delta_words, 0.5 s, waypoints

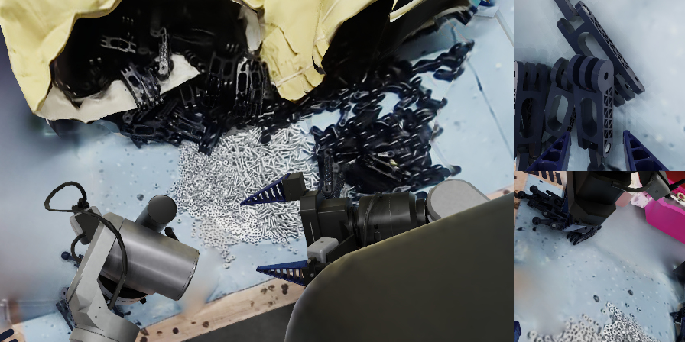R -3 868 183, -95 31 -6, -22 -53 82, 103. L -232 962 119, -36 93 2, 80 30 52, 35. Camera 998, 0 95 31, 100 0 0

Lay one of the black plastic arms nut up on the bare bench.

L left 5 down 10 tipaway 0 open 1
